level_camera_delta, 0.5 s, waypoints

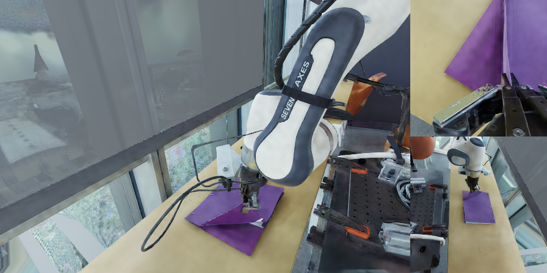R 75 432 441, -18 98 9, 2 -9 100, 2. Camera 517, -4 40 91, 100 9 0

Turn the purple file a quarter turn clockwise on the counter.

R502512465499499499535
